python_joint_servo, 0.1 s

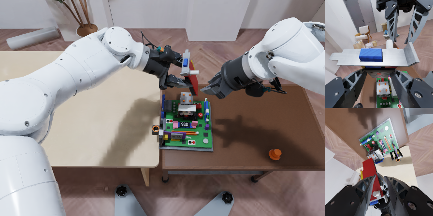R joints 47 -56 -51 -99 -74 -34 -22, 476 -50 304, 26 45 -85, -87 50 0, 29. L joints -8 -60 29 -60 -77 -15 -56, 543 4 258, 4 -87 -48, -98 6 -19, 53. Camera 85 64 814, 51 3 -86, 5 -100 0
right.servo_j([0.814, -0.978, -0.891, -1.727, -1.289, -0.587, -0.387])
right.gripper.move(0.029)
left.servo_j([-0.131, -1.040, 0.512, -1.042, -1.342, -0.259, -0.986])
left.gripper.move(0.053)

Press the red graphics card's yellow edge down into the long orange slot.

left.servo_j([-0.114, -0.992, 0.468, -1.103, -1.408, -0.128, -0.965])
left.gripper.move(0.012)
